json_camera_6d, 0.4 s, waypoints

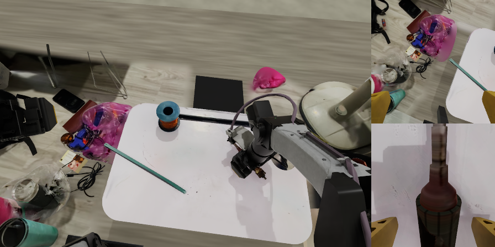R 199 121 696, 0 45 89, 80 -54 27, 72. L -321 -4 429, -9 -2 100, 98 -19 9, 94. Camera 696, 0 -43 -90
{"right": {"position": [0.199, 0.121, 0.696], "rotation": [-0.603, -0.714, 0.356, 0.798, -0.539, 0.270], "gripper": 0.072}, "left": {"position": [-0.321, -0.004, 0.429], "rotation": [-0.192, -0.981, -0.036, 0.977, -0.194, 0.085], "gripper": 0.094}}

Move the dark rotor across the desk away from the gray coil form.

{"right": {"position": [0.201, 0.121, 0.696], "rotation": [-0.597, -0.719, 0.357, 0.802, -0.533, 0.269], "gripper": 0.020}, "left": {"position": [-0.321, -0.004, 0.429], "rotation": [-0.190, -0.981, -0.037, 0.978, -0.193, 0.083], "gripper": 0.094}}
